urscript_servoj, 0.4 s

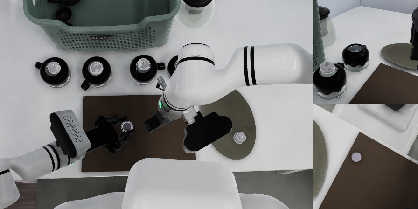R joints 80 97 -153 -85 -97 -62 56, 246 6 129, -5 16 -99, -48 86 17, 26. L joints -10 -80 160 87 158 -14 -191, 253 91 77, 40 -72 -57, -87 -49 0, 24. Camera 71 21 1014, 24 -1 -97, -4 -100 0
servoj([1.3954, 1.6868, -2.6776, -1.4811, -1.6925, -1.0802, 0.9797]) # right
rq_move(140) # right
servoj([-0.1764, -1.3889, 2.7962, 1.5263, 2.7601, -0.2473, -3.3290]) # left
rq_move(151) # left

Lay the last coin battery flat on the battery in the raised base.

servoj([1.3494, 1.6935, -2.7293, -1.5866, -1.8208, -1.1410, 1.1095]) # right
rq_move(126) # right
rq_move(181) # left
